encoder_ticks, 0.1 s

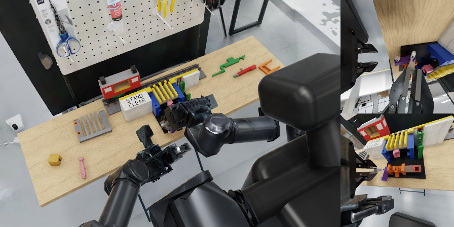R joints -30 -3 68 -95 -123 -65 -63, 442 92 180, 44 26 -86, -89 0 -46, 9. L joints -12 40 -42 -93 91 41 0, 358 55 90, 24 -78 -57, -17 -62 77, 28. Camera -75 335 1080, 50 -26 -83, -45 -89 0
1701,2011,2817,966,644,1312,1326,9,1915,2502,1573,993,3078,2511,2050,28

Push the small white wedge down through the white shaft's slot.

1688,2007,2829,964,612,1299,1344,0,1915,2502,1573,993,3078,2511,2050,29
